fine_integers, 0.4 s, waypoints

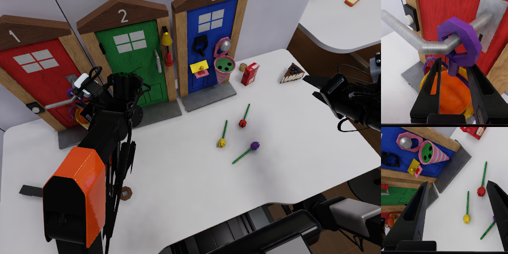R 282 -322 275, 87 2 -50, -39 -59 -70, 60. L 507 240 189, 69 67 -26, 70 -71 1, 28. Camera 66 70 677, 46 -16 -88, -34 -94 0
28163,-32193,27452,-21248,10631,-12185,6004,50724,24021,18874,-20205,-8345,-15570,2806

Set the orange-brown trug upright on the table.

28141,-32165,27469,-21230,10641,-12167,6076,48300,21965,19432,-20358,-7949,-15474,6176
